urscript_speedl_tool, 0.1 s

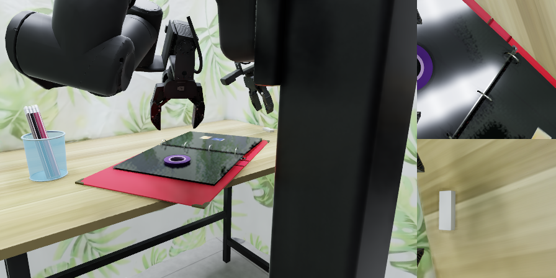R 220 187 1208, 36 92 14, -37 0 93, 75. L -84 165 783, -12 88 46, 97 0 24, 86. Camera 269, 0 24 97, 100 0 0

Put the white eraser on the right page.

speedl(in_tool([-0.006, -0.002, 0.130, 0.00, 0.00, 0.00]), a=5) # right
rq_move(76) # right
speedl(in_tool([0.000, 0.000, 0.000, 0.00, 0.00, 0.00]), a=5) # left
rq_move(52) # left
